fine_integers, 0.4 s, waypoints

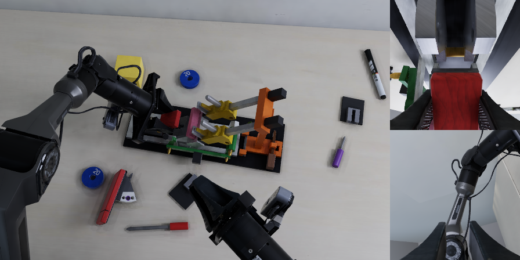R 192 -4 287, 67 75 3, -20 21 -96, 21. L 407 91 70, -5 -67 -74, 100 -7 0, 40. Camera -1 -14 951, 40 4 -91, 10 -99 0
19209,-449,28670,-13545,7608,-3450,2111,40712,9071,6982,18628,17284,-7177,3952

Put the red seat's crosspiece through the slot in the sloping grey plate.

19209,-449,28672,-13544,7608,-3450,2157,40644,8678,6652,18624,17237,-7179,0
